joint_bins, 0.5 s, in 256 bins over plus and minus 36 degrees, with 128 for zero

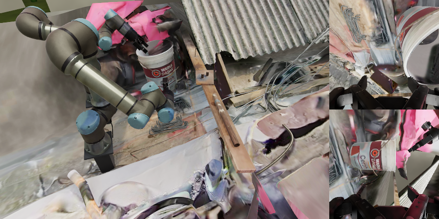R joints 54 -92 125 -69 -22 -66, 461 -73 342, 30 93 -22, -12 26 96, 87. L joints 87 -122 137 -150 -102 6, 410 265 409, 67 -24 -70, 26 96 -7, 88. Camera 216 -903 1032, 18 67 -72, 97 -26 0

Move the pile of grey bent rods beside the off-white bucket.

146 199 158 176 223 82 255 128 128 128 128 128 128 255
